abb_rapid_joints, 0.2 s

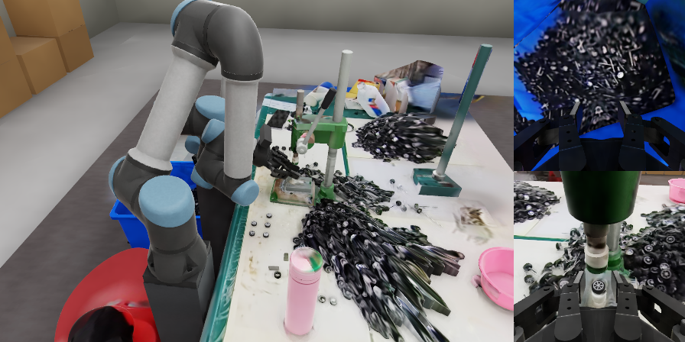R joints -128 -55 149 -236 -127 26, 277 100 90, 86 12 -50, 14 -99 0, 32. L joints -89 -17 141 -215 -90 19, -140 512 -266, 0 1 -100, 95 -31 0, 43. Camera 284 -805 751, -11 80 -59, 99 14 0
T_ROB_R: MoveAbsJ [-128.1,-54.5,149.3,-236.0,-126.9,25.7], vmax, fine, tool0;
T_ROB_R: g_MoveTo 32.2;
T_ROB_L: MoveAbsJ [-88.8,-16.5,141.3,-215.0,-90.0,19.3], vmax, fine, tool0;
T_ROB_L: g_MoveTo 42.6;

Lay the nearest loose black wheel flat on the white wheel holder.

T_ROB_R: MoveAbsJ [-127.5,-55.1,149.7,-235.6,-127.4,26.2], vmax, fine, tool0;
T_ROB_R: g_MoveTo 32.4;
T_ROB_L: g_MoveTo 42.8;
